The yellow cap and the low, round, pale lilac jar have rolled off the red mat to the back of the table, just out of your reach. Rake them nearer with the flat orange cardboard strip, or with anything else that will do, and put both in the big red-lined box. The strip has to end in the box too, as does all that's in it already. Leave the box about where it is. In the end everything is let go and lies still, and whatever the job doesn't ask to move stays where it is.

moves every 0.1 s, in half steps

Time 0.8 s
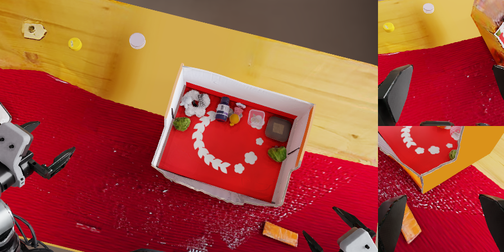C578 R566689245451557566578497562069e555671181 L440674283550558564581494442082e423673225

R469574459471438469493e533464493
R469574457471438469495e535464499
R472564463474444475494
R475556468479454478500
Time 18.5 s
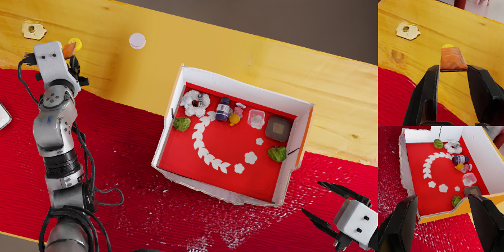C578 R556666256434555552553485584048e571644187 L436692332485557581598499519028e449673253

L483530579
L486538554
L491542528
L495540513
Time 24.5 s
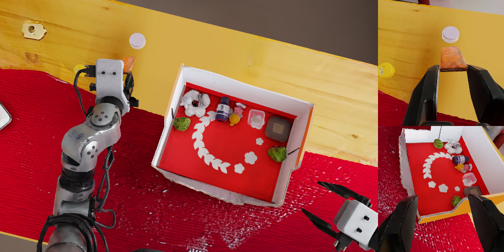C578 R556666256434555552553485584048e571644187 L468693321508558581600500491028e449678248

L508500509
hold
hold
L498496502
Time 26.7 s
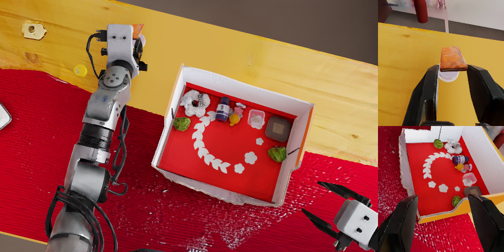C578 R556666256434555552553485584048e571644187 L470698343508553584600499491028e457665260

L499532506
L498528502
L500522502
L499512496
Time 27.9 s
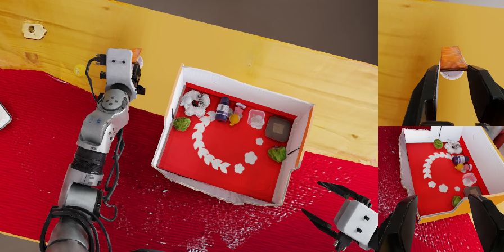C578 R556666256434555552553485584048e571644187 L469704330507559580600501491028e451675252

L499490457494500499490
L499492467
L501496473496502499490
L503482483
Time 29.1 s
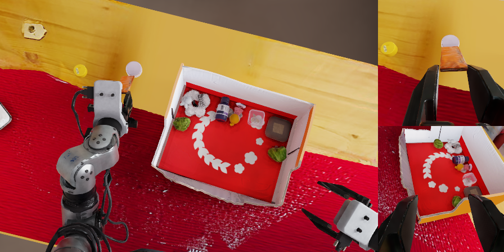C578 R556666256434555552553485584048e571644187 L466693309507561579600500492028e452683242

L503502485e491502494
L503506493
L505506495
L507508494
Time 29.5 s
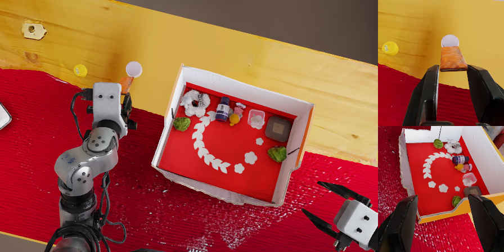C578 R556666256434555552553485584048e571644187 L466692309507560580600500491028e451683241

L505508493
L503508493
L505508495
L503508495
L503508493
L503508495
L503508495
L503508493
L503508493
L503508495
L503508495
L503508495
L503508493
L503508493
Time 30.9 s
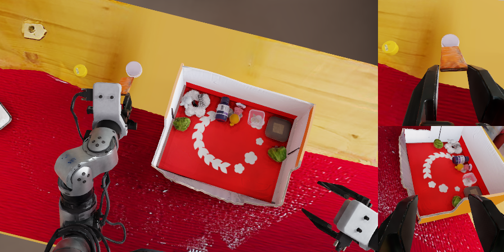C578 R556666256434555552553485584048e571644187 L466692309507560579600500491028e451683241

L503508495
L503506495
L503506495
L501506496
L501506496
L502504498
L502504498
L502504498
L511486494508508498490
L521468492515516495490
L540430486533530489490
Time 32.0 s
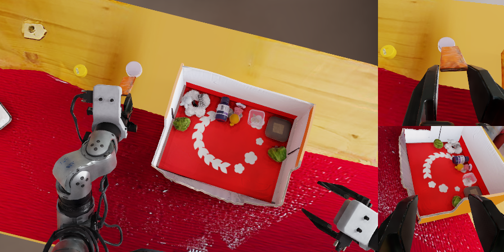C578 R556666256434555552553485584048e571644187 L468689308512556582599499486028e448683240

L553406481544540487490
L568396474548552486490e443488481
L581396467546558485490
L591428457527568490490
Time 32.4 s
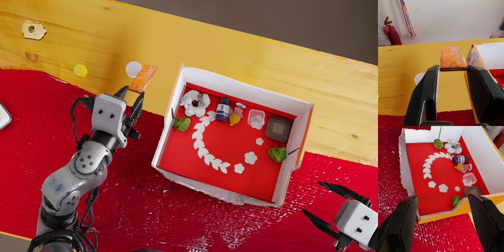C578 R556666256434555552553485584048e571644187 L479672304542531586590500456028e440681239

L596458450508572498490
L597496447492572510490
L599524443483572516490
L598548441480570524490
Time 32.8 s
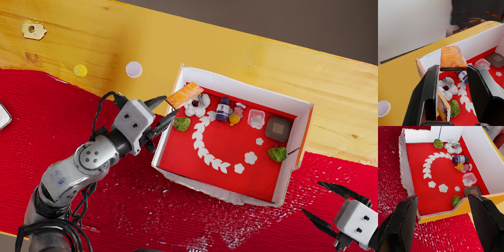C578 R556666256434555552553485584048e571644187 L497669295574534559561503421028e438674246

L598556441481568528490
L597562444486566531490
L597566444488566533490
L595570446489566535490
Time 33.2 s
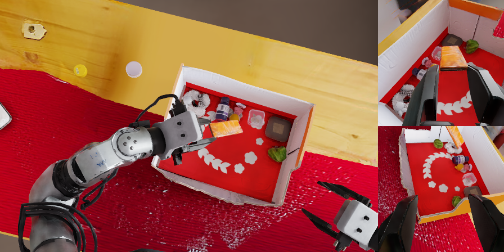C578 R556666256434555552553485584048e571644187 L516677284584551521521506402028e444667256

L595570446491564535490
L586572452490558531490
L575572458491552528490
L548576476496534519490
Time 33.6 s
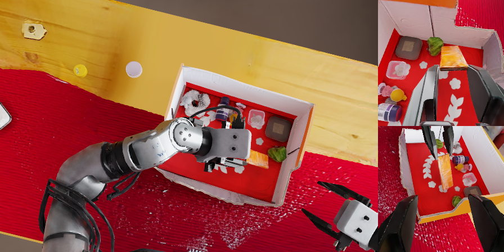C578 R556666256434555552553485584048e571644187 L532688275575565488483501401028e457661262

L525580491498520513490
L509564502501508506490
L503546505
L497528507503498504490
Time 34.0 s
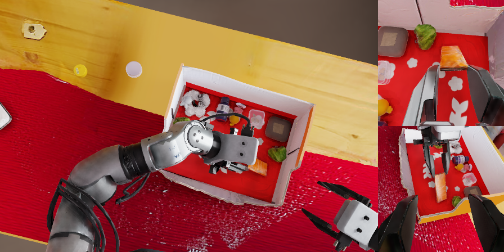C578 R556666256434555552553485584048e571644187 L534699274571569483477500403028e462663262

L493520507502498508490
L487524507504498518490
L479534508505498525490
L473546510506496531490
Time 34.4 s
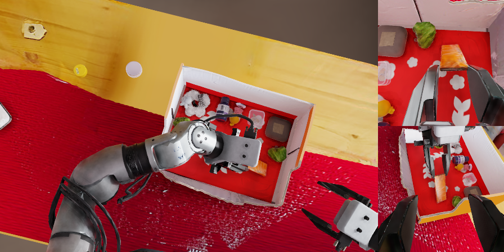C578 R556666256434555552553485584048e571644187 L534700274567573484474502403028e463662262

L469554510505494534490
L475552507504494532490
L482538504503494524490
L491520504501496514490
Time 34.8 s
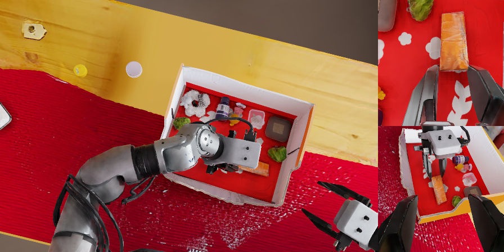C578 R556666256434555552553485584048e571644187 L530708275554583487476501403028e466662262

L495510503499496506490
L497506505499498504518
L498502502500498502518
L499500504500498502514e503508495
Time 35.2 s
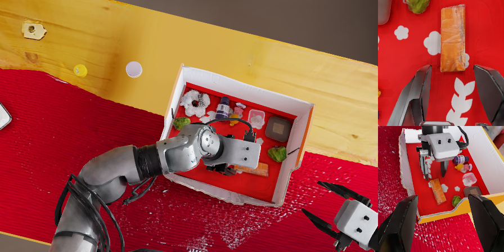C578 R556666256434555552553485584048e571644187 L529709275551585487476500403043e466662262

L503496504
L503494505
L505492505
L505494503
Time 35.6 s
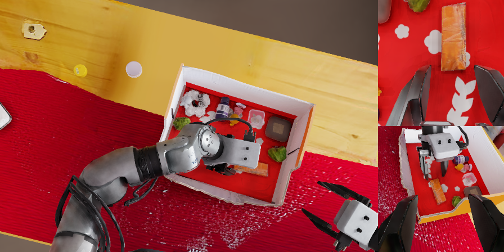C578 R556666256434555552553485584048e571644187 L529710275551585488476500403044e467663261

L504494501
L505494503
L505494503
L505494503
L505494503
L505494503
L502496502
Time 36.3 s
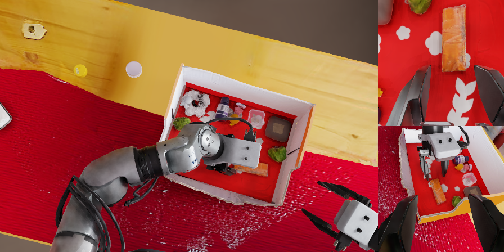C578 R556666256434555552553485584048e571644187 L529709275552585488477500403044e467663261

hold
hold
hold
L500482500497500486500
L500466500495500476500
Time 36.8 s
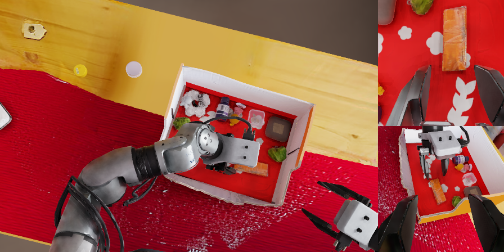C578 R556666256434555552553485584048e571644187 L529708276554583488478500403044e464663261

L494434501492496459500
L492410500489492447500
L459398508495470456500
L432394516500452469500
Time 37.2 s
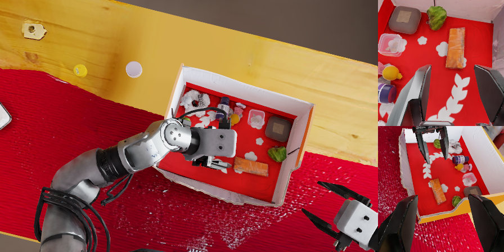C578 R556666256434555552553485584048e571644187 L523695278574567494491500400044e452666259

L404400522501436485500
L395404524500432492500
L382414530499428496506
L373426536498426500506
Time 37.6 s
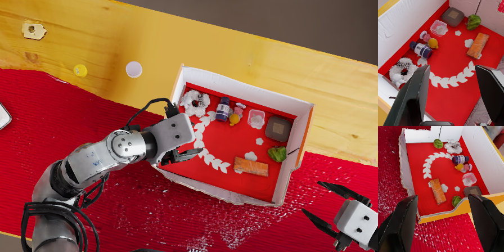C578 R556666256434555552553485584048e571644187 L504679285572563529536502407047e441667255

L368456543496428503508
L370476545490434502505
L379508559490434500505e428472460
L386528572490432500500e445482462
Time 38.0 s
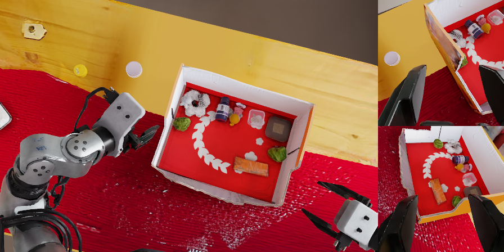C578 R556666256434555552553485584048e571644187 L480677294552567554572500430054e431663250

L392548581492432500500
L391558588494430501500
L385568589495428503500
L385572587495430503500
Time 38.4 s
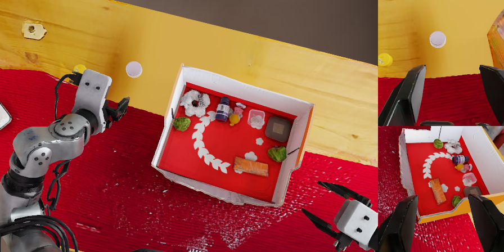C578 R556666256434555552553485584048e571644187 L462687309526569567594498466055e429666247

L384576583495432503505
L385576579493432506505
L401564567495442505500
L413558554493450506500
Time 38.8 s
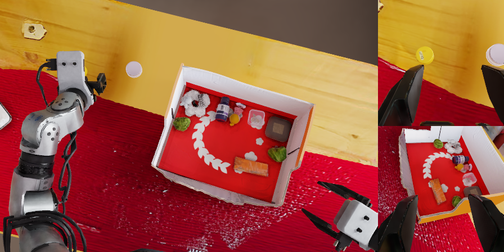C578 R556666256434555552553485584048e571644187 L446699322499572569600498503059e434667250

L432544536495464505500
L448534527497474505500
L468520513499486504500
L485510505499494504500
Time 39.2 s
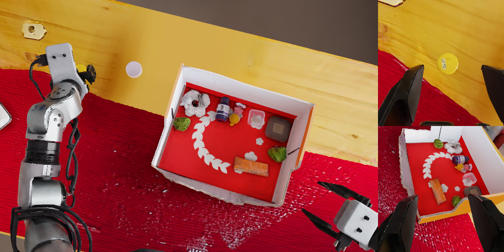C578 R556666256434555552553485584048e571644187 L438704327488573567598499518059e438666254

L492502502
hold
hold
L496496501
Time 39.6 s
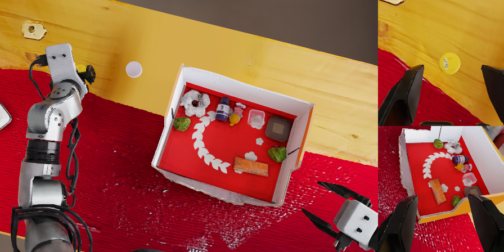C578 R556666256434555552553485584048e571644187 L438705327488574567598500518059e438666254

L496496501
L498496500
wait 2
L497510507504500501500
L497524513506500501500
L491538516507500503500
L491542516507500505500
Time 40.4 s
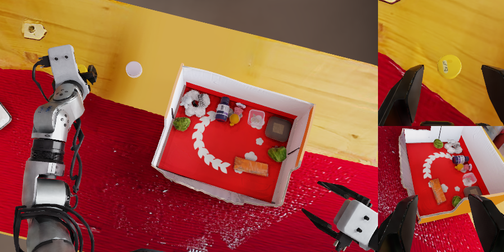C578 R556666256434555552553485584048e571644187 L438709329488571569598499518059e439667254

L491534518507500503492
L491530516503500504492
L490528512501500504489
L491528508499500504493
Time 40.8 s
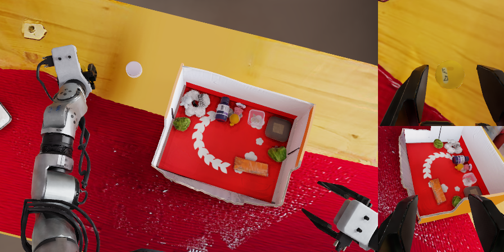C578 R556666256434555552553485584048e571644187 L438714332488570571598499518048e443666257

L492518502499500504460
L492510500499500504460
L496502499500500502468
L496502499500500502471
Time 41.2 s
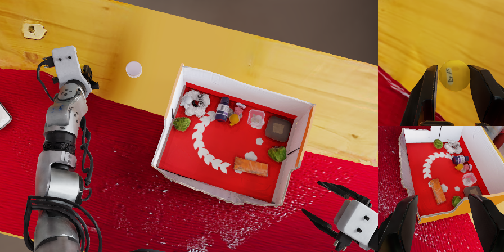C578 R556666256434555552553485584048e571644187 L437715332487569571598499519030e445665258

L500502498500500502471
L500502498500500502471
hold
hold
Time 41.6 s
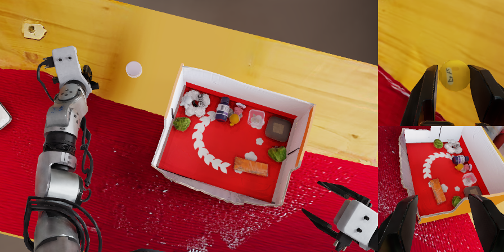C578 R556666256434555552553485584048e571644187 L437715332486569571598500519030e444666257

hold
hold
L501484494
L503464487
L528436476502512498490
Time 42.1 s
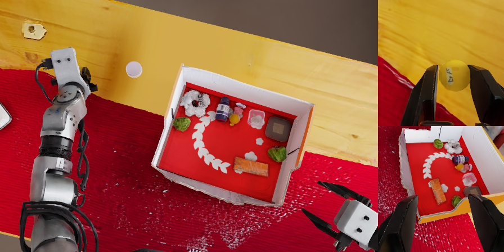C578 R556666256434555552553485584048e571644187 L436713330486570570598502518030e441667255

L551414471505522495490
L588404464507536494490
L610404459509546494490
L619406455511552496490
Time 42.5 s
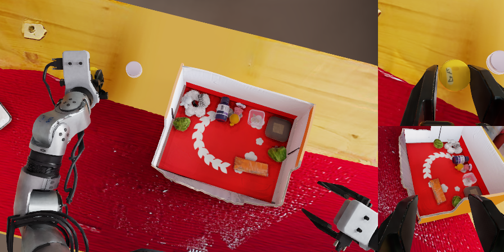C578 R556666256434555552553485584048e571644187 L451698323503567574600499496030e435668250

L617408452512554498490
L616412450510554498490
L614414448510552498490e519492521
L614416446507554496490e524486530
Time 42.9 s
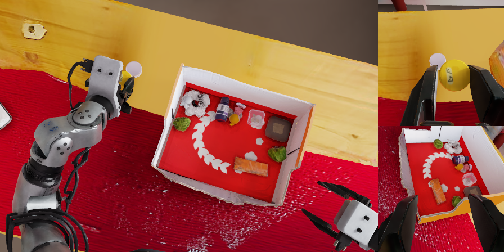C578 R556666256434555552553485584048e571644187 L473682315529562573593499464030e436667252

L613420444508556498490
L613438442502562500490
L618460439498568502490
L620504439495570503490
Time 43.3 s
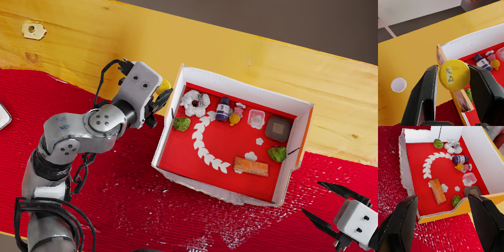C578 R556666256434555552553485584048e571644187 L494670305556559558572500430030e441662258

L619542441493566506490e524486518
L614568448497558505490e526504509
L615574452500554502490
L612580457502550500490
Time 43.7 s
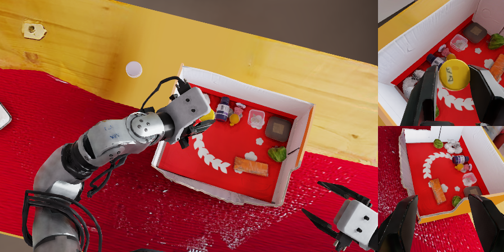C578 R556666256434555552553485584048e571644187 L516682294573561531540499408030e447662260

L610578459502548500490
L601576463502544502490
L593576467503542504490
L570578482504530509490
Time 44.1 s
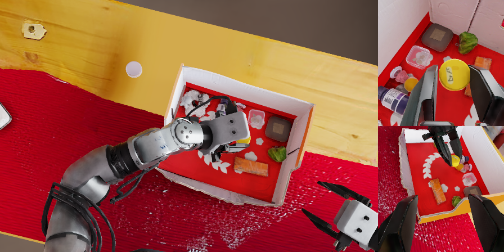C578 R556666256434555552553485584048e571644187 L534696285578562509512498401030e459665261

L550580494503518516490
L524568505503508516490
L511556512503502516490
L502540512502498510490
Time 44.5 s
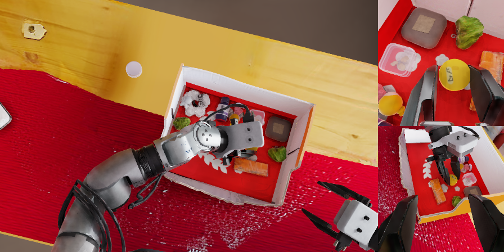C578 R556666256434555552553485584048e571644187 L539708284573569504506499400030e468665259

L502528510
L502512508
L501506504
hold
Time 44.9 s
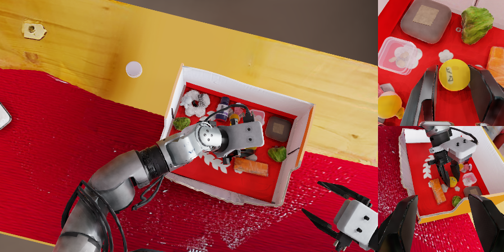C578 R556666256434555552553485584048e571644187 L539711285572570505507500400030e469666259

hold
hold
hold
hold
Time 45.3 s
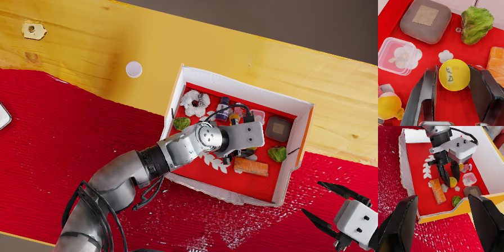C578 R556666256434555552553485584048e571644187 L539711285572570505507500400030e470666259

hold
hold
L500500502500500500516
L500500500500500500516
L500500500500500500513
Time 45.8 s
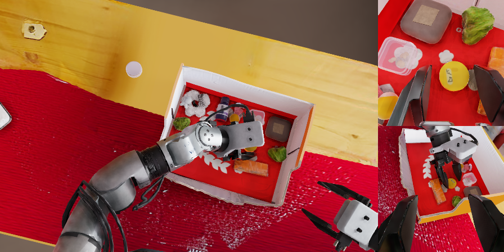C578 R556666256434555552553485584048e571644187 L539711285572570505507500400043e470666259

hold
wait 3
L500496500
L502494500
L498476498
